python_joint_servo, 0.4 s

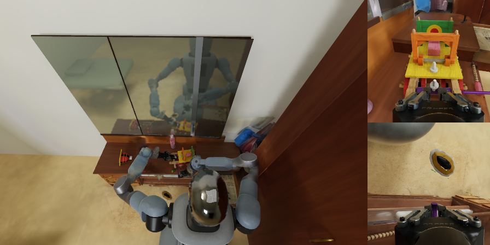R joints 17 68 -78 98 -27 15 -37, 355 131 66, -3 49 -87, -15 86 49, 12. L joints 17 -43 26 -60 -34 -6 64, 539 180 74, 16 -83 -54, -98 -19 0, 16. Camera -124 76 1340, 66 2 -75, 3 -100 0
right.servo_j([0.291, 1.180, -1.359, 1.708, -0.477, 0.267, -0.654])
right.gripper.move(0.012)
left.servo_j([0.302, -0.744, 0.453, -1.054, -0.599, -0.112, 1.113])
left.gripper.move(0.016)

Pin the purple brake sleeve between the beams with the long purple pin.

right.servo_j([0.293, 1.189, -1.355, 1.677, -0.474, 0.289, -0.647])
right.gripper.move(0.000)
left.gripper.move(0.000)
